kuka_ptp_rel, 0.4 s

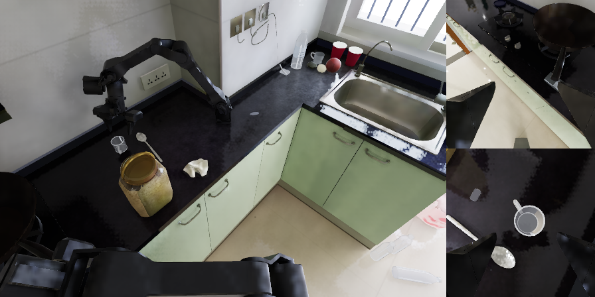R joints 9 120 96 -57 -23 -61, 422 -254 83, 9 40 -91, 95 -30 -4, 84. L joints 0 69 73 -46 1 0, 345 380 280, 75 -2 -67, -2 -100 0, 86. Camera 23 465 792, -1 -65 -76, -100 3 -1

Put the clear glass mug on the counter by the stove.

R: PTP_REL {A1 1.76, A2 3.92, A3 -1.62, A4 6.62, A5 -0.25, A6 2.16}
R: GRIP(70.4)
